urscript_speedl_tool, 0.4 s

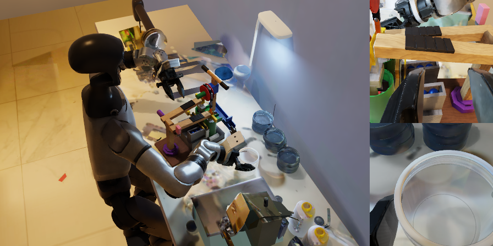R 207 961 699, 85 50 18, 24 -6 -97, 71. L -23 858 887, 39 24 -89, -90 -13 -43, 32. Camera 1028, 0 75 67, 100 0 0

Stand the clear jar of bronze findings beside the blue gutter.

speedl(in_tool([0.012, -0.042, 0.007, 0.38, 0.01, -0.38]), a=5) # right
rq_move(65) # right
speedl(in_tool([-0.120, -0.052, -0.031, 0.31, -0.09, 0.08]), a=5) # left
rq_move(156) # left
